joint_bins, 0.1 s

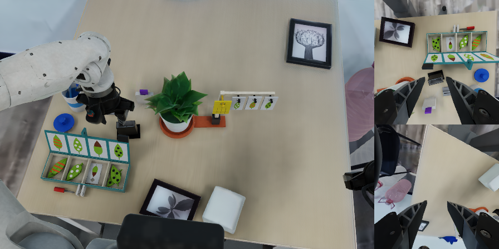R joints -63 35 43 -121 -88 -39 -19, 310 -400 217, 32 12 -94, -34 94 1, 43. L joints -35 -45 51 -97 5 -53 -52, 397 232 172, -12 -1 -99, 6 100 -2, 46. Camera 20 -25 988, 43 6 -90, 13 -99 0

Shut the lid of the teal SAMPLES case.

128 128 128 128 128 128 128 136 129 124 129 129 124 128 126 150
